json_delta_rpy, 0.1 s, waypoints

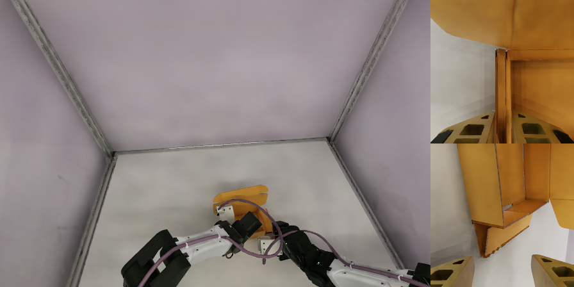R 266 -148 53, 73 24 -64, 66 1 75, 43. L 298 27 35, 56 8 -82, 14 -99 0, 9. Camera -41 63 884, 68 -2 -73, -7 -100 -3

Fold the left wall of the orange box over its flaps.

{"right": {"position": {"x": -1.7, "y": -2.1, "z": -3.0}, "rotation": {"roll": -0.2, "pitch": 1.3, "yaw": -0.5}, "grip": 0.45}, "left": {"position": {"x": 0.0, "y": -0.3, "z": -0.6}, "rotation": {"roll": 0.1, "pitch": 0.0, "yaw": -0.2}, "grip": 0.07}}
